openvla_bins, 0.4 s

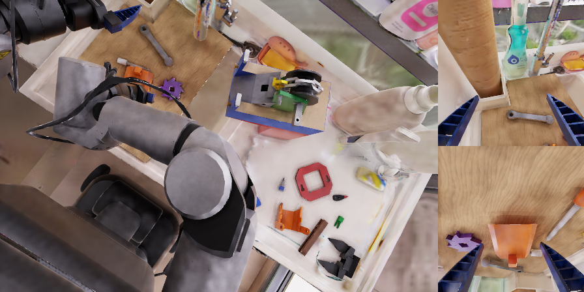R -236 -158 668, -4 -27 96, -96 -24 -11, 88. L -219 -337 537, 58 -56 59, 70 71 -1, 102. Camera 743, 15 -8 -98

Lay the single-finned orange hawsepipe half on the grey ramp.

126 128 136 129 127 128 220 128 128 128 128 128 128 255
